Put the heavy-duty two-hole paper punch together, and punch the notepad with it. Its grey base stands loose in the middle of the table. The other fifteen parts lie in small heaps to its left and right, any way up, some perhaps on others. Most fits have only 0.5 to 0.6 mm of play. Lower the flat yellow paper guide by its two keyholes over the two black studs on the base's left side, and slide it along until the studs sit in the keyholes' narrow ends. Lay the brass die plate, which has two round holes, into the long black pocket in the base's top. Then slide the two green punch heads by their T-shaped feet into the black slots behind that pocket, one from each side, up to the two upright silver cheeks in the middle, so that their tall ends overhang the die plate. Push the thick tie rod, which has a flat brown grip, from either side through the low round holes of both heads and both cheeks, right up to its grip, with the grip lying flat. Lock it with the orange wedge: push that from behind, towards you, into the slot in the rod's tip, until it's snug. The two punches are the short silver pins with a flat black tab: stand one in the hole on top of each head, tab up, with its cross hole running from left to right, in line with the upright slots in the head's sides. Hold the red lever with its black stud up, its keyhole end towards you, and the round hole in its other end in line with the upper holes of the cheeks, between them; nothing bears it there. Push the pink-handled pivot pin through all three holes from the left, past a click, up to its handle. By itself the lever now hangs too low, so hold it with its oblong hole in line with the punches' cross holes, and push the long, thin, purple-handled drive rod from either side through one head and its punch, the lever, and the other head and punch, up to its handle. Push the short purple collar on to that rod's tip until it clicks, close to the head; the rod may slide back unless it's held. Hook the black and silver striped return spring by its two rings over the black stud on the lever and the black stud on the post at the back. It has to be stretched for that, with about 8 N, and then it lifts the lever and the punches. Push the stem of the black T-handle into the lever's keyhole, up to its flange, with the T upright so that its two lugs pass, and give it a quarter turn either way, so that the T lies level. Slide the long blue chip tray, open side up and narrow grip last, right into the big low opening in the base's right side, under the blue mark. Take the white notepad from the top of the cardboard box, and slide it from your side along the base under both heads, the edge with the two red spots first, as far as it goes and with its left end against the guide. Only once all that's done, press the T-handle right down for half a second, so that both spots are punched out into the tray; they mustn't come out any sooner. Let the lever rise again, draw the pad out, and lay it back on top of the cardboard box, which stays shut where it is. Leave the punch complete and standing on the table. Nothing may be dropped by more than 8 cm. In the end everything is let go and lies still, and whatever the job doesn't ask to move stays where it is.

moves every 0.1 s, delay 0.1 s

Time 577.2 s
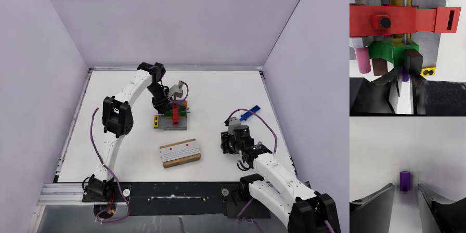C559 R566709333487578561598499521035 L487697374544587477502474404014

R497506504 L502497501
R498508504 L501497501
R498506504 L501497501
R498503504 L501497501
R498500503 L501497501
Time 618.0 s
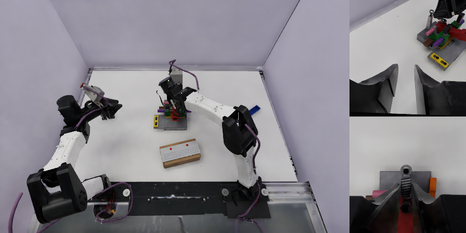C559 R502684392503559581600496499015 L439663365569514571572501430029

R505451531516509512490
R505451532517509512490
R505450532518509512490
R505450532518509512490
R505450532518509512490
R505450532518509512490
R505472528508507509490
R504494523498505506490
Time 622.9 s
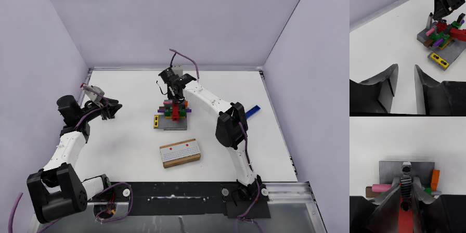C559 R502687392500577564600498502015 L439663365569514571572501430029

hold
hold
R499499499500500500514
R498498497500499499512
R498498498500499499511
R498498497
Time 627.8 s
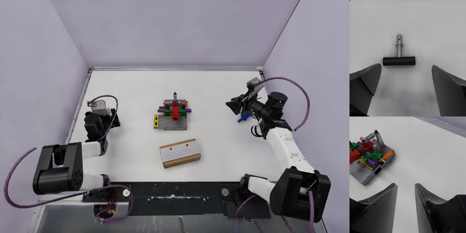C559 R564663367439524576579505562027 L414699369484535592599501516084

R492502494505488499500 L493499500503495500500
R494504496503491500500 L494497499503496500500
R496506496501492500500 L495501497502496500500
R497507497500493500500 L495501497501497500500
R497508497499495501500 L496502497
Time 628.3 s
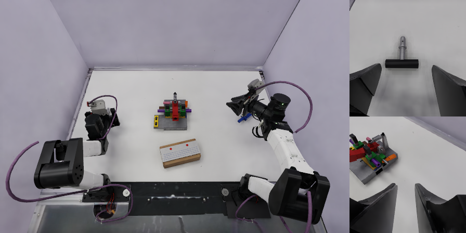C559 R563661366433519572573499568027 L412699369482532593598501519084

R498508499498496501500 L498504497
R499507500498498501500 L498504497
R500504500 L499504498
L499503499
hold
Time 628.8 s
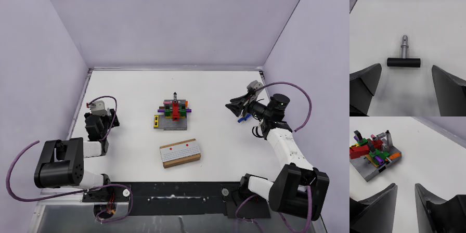C559 R563663366430519569570500572027 L412700369480532593598501521084

hold
hold
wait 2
L498507506
L496514510500501500500
L496516512
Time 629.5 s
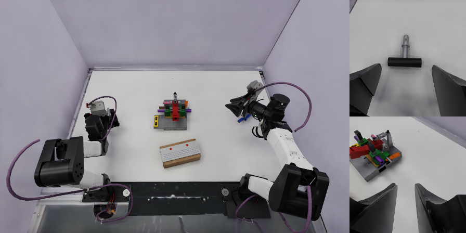C559 R562663365430519569570500572027 L411701369479533592598501522084

L497511514
L500499518506503501500
L500494520507503501500
L500491518507503501500
L500490517506502501500
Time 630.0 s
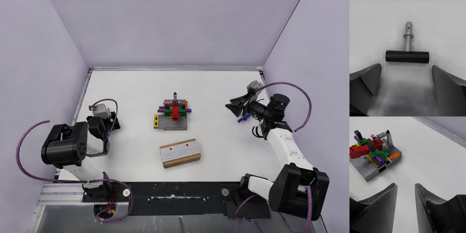C559 R562663365430519569570500572027 L410710370479537590597501522084

L501492515505502501500
L501496516504502501500
L501498515504502501500
L501499514503502501500
L501499511502502501500
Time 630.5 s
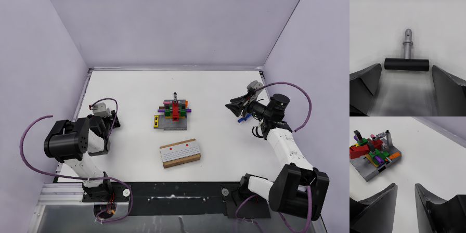C559 R563663366430519569570500571027 L409710373479533592598501522084

L502499508
L502499507
L502500506
L502499506
L502499506
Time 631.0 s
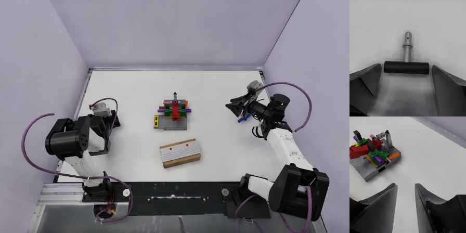C559 R563663366430519569570499571027 L409710374479532592598501522084

L502500505
L502500503
L502502501
L501502500
hold
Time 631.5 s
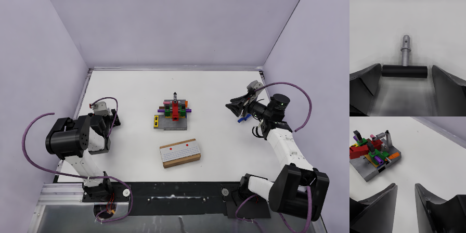C559 R563663366430519569570499571027 L409710375480532593598500521084

hold
hold
L500500500500500500460
L500500500500500500460
L501500500500500500460
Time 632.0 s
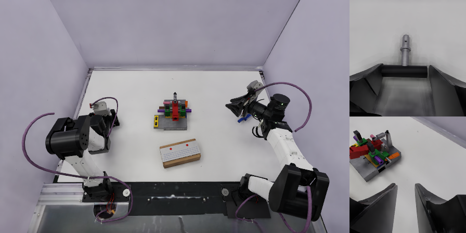C559 R563663366430519569570499571027 L409710375480532593598501521070

L500500500500500500460
L500500500500500500460
L500500500500500500460
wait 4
L501495495496500499490
L502489490492500498490
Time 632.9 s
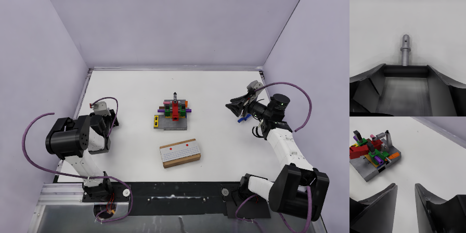C559 R563663366430519569570499571027 L409710375480532593598501520066

L512485483485499498490
L521482478480498498490
L538481472473499503490
L551487463464500506490
L557497454457502514490
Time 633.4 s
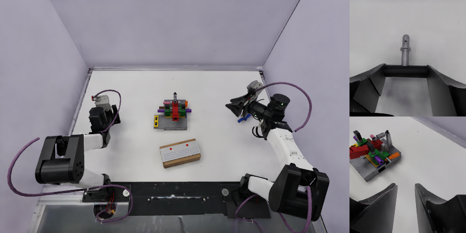C559 R563663366430519569570499571027 L418700373484545588599504516066

L554503448454502520490
L550501445457502528490
L546495445463503534490
L543489447470505539490
L541482450476508543490
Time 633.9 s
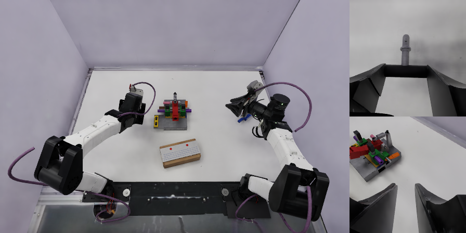C559 R563663366430519569570499571027 L450692363483573566595529493066

L538477455484510545490
L536473459489512546490
L534472461495515547490
L534469464500517547490
L534468467505520546490
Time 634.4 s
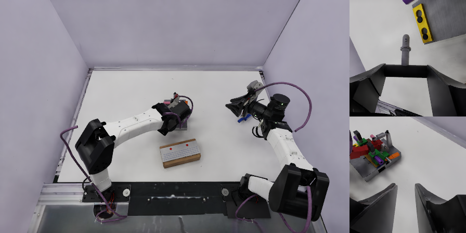C559 R563663366430519569570499571027 L477686350465573559569563463066

L535466470509522545490
L536467473512525543490
L539466476514527541490
L534469481514526535490
L530470486514524531490
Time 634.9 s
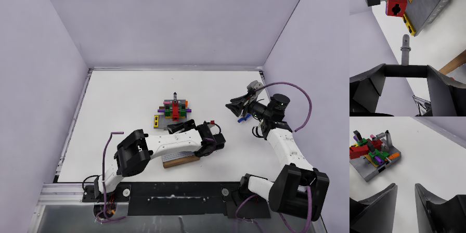C559 R563663366430519569570499571027 L500682337462553576523585453066

L512485506511514521490
L500500524508506514490
L492504534506501509490
L489505536505499506490
L491501525505500507490
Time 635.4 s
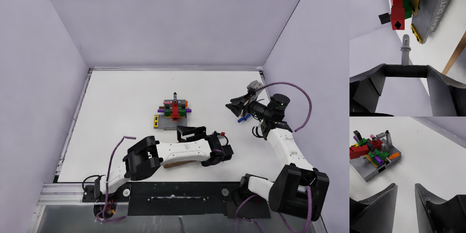C559 R563663366430519569570499571027 L507682338466544583505589455066

L494497513505501507490
L495494505505502507490
L494493504505502507490
L494493503505502507490
L493493502505501507490
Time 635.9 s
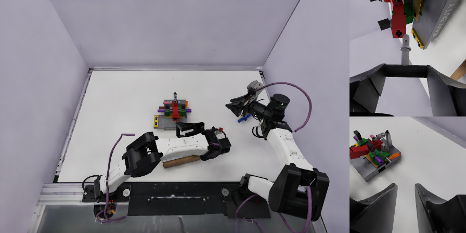C559 R563663366430519569570499571027 L507683343465544583505589455066

L493493502505501507490
L495494502504501505490
L495496501503500504490
L497498500
L498499499
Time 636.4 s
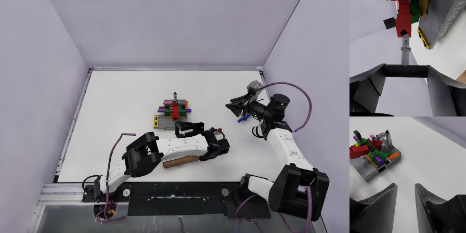C559 R563663366430519569570499571027 L505682344464538585500591459066

L500500499
hold
hold
hold
hold
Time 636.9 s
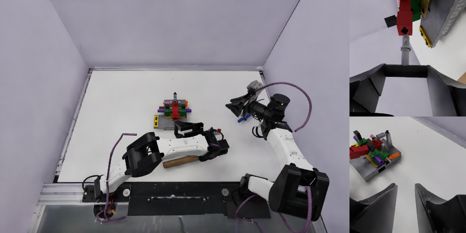C559 R563663366430519569570499571027 L504682343463537585498591459066

L502499500
L502499500
hold
hold
hold
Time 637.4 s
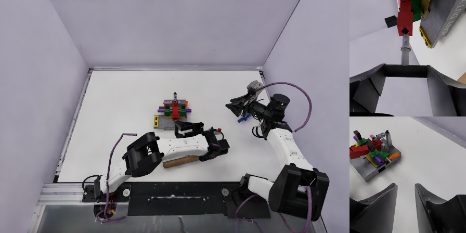C559 R563663366430519569570499571027 L505681344463537585499592460066

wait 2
L497502501501501498490
L495502502502502497490
L494503502502502497490
L496497502502502497490
L499487502503502496490
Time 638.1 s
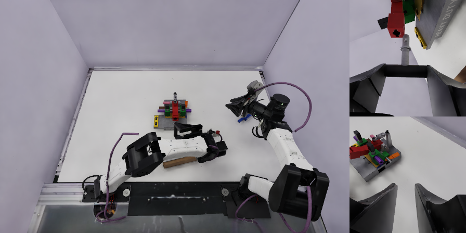C559 R563663366430519569570499571027 L504686343463537585497591459066

L499484503503501495490
L498484502502501496490
L497486502502501497490
L497487502
L497491502
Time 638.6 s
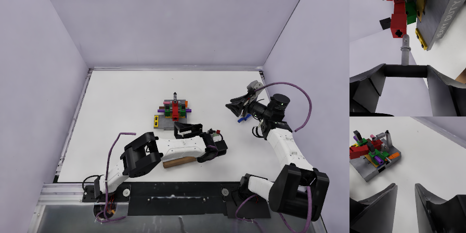C559 R563663366430519569570499571027 L504684343466538586500592460066

L498497503
L498502503
L499504503
L499503502
L500503501
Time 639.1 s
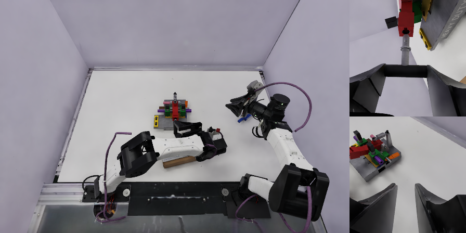C559 R563663366430519569570499571027 L504682344467537587501592461066

L500503500
L500503500
L500503500
L500503500
L500503500
L500503500
L500503500
L500503500
L500503500
L500503500
L500503500
L500503500
L500502500
L500502500
L500502500
L500502500
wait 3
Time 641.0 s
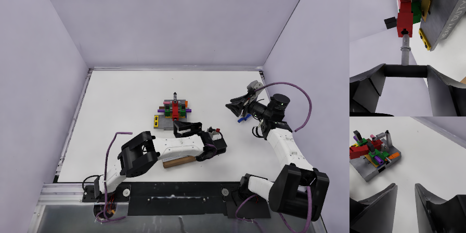C559 R563663366430519569570499571027 L504682344466537587500592461066

hold
hold
hold
L500500501
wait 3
L500500501501499501490
hold
L500499501
L501498501
L501494501
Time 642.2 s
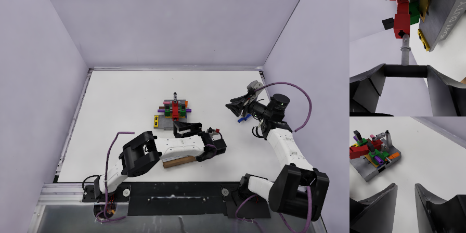C559 R563663366430519569570499571027 L503684345465536587499592461066

L502494502
L502495502
L501497501
hold
L500500500
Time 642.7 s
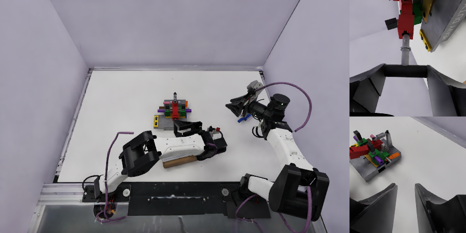C559 R563663366430519569570499571027 L504682345465536587501593462066

hold
L501500501
hold
hold
L500501502
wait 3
L501501501
hold
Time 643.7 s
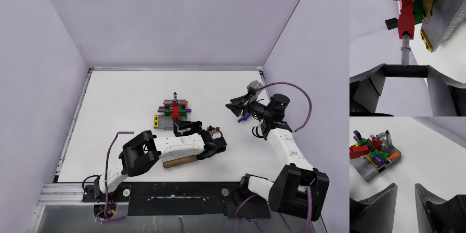C559 R563663366430519569570499571027 L503682346465536587500593462066

hold
hold
L499501502
L499502504
L499503505
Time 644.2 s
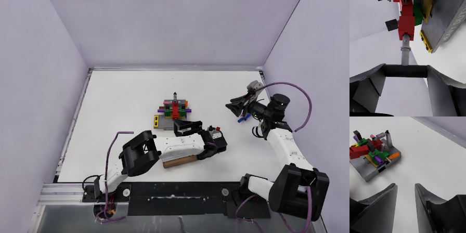C559 R563663366430519569570499571027 L504682346465536587500592462066

L499503505
L499503504
L499503504
L499503503
L499503503
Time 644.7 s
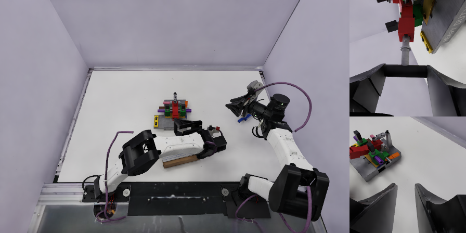C559 R563663366430519569570499571027 L504683347465536587499592461066

L499503503
L499502503
L499502502
hold
L499500498
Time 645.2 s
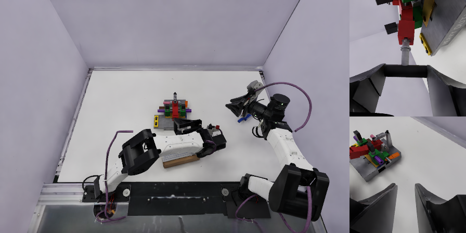C559 R563663366430519569570499571026 L504683348465536586501592462066

L499499498
L499499498
L500499498
L500499498
L500499498
L500499498
hold
L500501502500502499490
L500502505499503498490
L500502507499504497490
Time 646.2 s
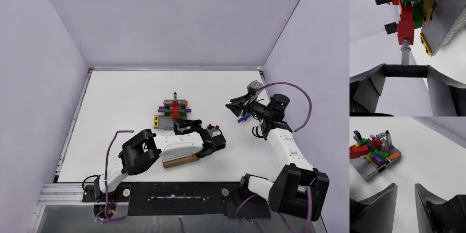C559 R563663366430519569570499571026 L503684348465535587499593462066

L502499508499505494490
L503496510499503493490
L503497512499502493490
L504498512499500494490
L502500509499500495490
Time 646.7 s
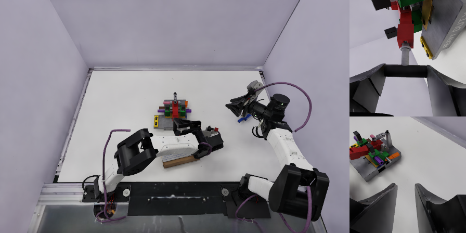C559 R563663366430519569570499571026 L503685349469535589496592462066

L502500508499499493490
L502500508499499493490
L502500508499499493490
L502500508499499493490
L502500508499499493490
L502500508499499493490
L502501509499499493490
L502502509499498492490
L502502509499498492490
L502501509499498492490
L502501509499498492490
L502501509499498492490
L502501509499498492490
L502501509499498492490
L502502509499498492490
L502501509499498492490
L501503512499498492490
L499504514499497491490
L499504514499497491490
L500504514499497491490
L500504514499497491490
L500504514499497491490
L500504514499497491490
L500504514499497491490
L500504514499497491490
L500504514499497491490
L501501508500498492490
L501500504501498493490
L502498501502499493490
L502498500502499494490
L503498497502499494490
L504498495502500494490
L504498493501500494490
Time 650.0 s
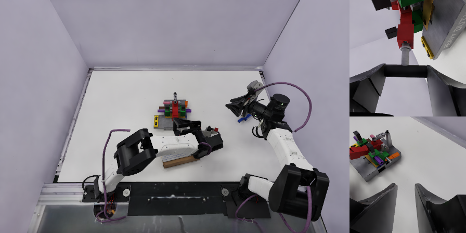C559 R563663365430519569570499571026 L503685350469534589496593463066

L502498493500500495490
L501497492500499496490
L502497493500500496490
L503498495500500496490
L504498497499500495490
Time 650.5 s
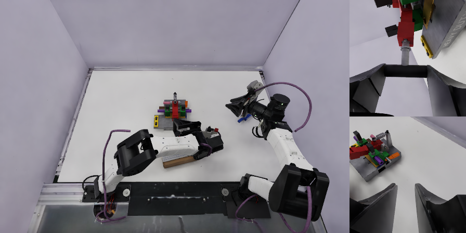C559 R563663365430519569570499571026 L503684348469533589497593464066

L503498497499500495490
L503498497499500495490
L503498497499500495490
L503498497499500495490
L503498498499500496490
L503498498499500496490
L503498498499500497490
L503498499499500497490
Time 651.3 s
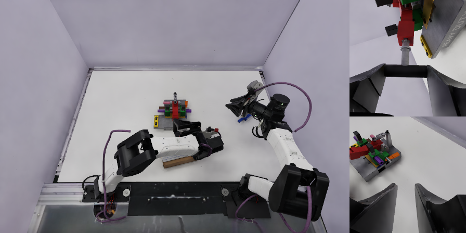C559 R563663365430519569570499571026 L503685348469533589499594465066

L503498499
L503499500
L502499500
hold
hold
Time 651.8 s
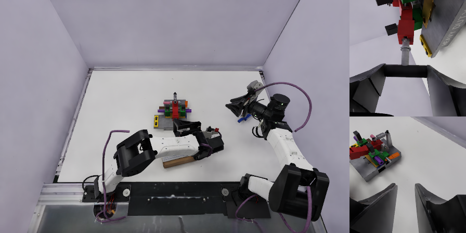C559 R563663365430519569570499571026 L503684348470535589500593464066

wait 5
L501500502
L500500503
L500501503
L500501503
L500501503
L499501503
L499501504
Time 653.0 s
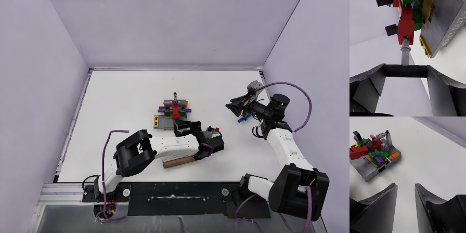C559 R563663365430519569570499571026 L504684348470535589501593463066

L499501504
L499501503500500500490
L500501502
L500501502
L500501502
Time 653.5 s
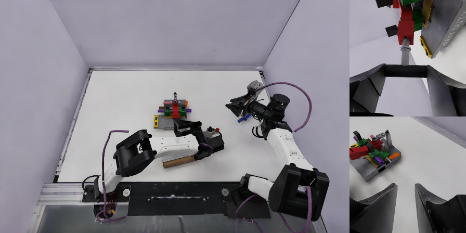C559 R563663365430519569570499571026 L504684348471535589499593463066

L501501502
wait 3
L501501502
L501501503
L501502503
L501502504
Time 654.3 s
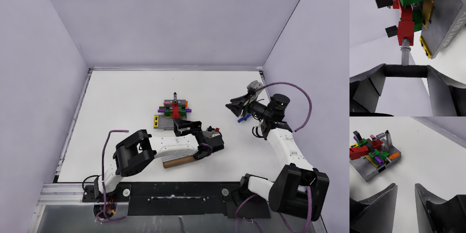C559 R563663365430519569570499571026 L504684348471536589499593463066

L501502505
L501502505
L501503506
L501503506
L501503507
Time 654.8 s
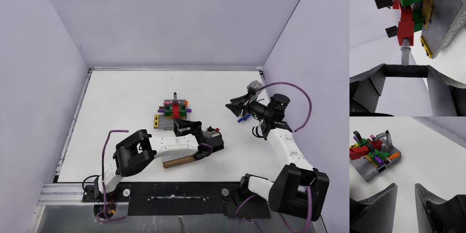C559 R563663365430519569570499571026 L504684348471536589498593462066

L501503507500499497490
L501504508500499497490
L501504509500499496490
L501505511501498496490
L501506513501498496490
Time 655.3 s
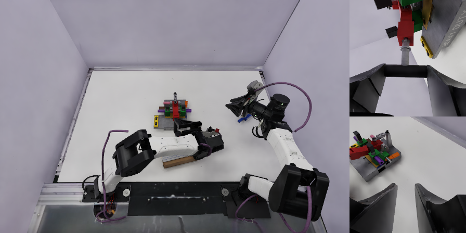C559 R563663365430519569570499571026 L504684348471536589496592462066

L501506513501498496490
L501506513501498496490
L501506513501498495490
L501506512501497495490
L501506512501497494490
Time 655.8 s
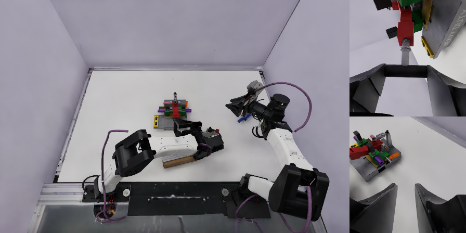C559 R563663365430519569570499571026 L504684348471536589495592461066

L501506512501497494490
L501506512501497495490
L501506512501497495490
L498507511500497497490
L495507511500497499490
L492508510499497500490
L492508510498497501490
L492508510499497501490
L492508510499497500490
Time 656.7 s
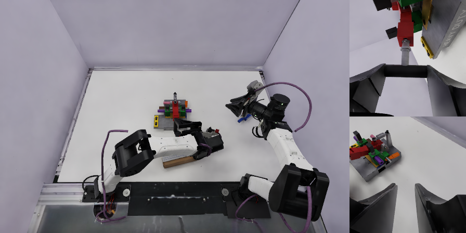C559 R563663365430519569570499571026 L504684348472536589495592461066

L492508510499497500490
L492508510499497500490
L492508510499496500490
L493508510499496500490
L493508510499496500490
L493508510499496501490
L490507510498496502490
L487507510498496504490
L486507510498496504490
L487507510498496504490
L487507510498496503490
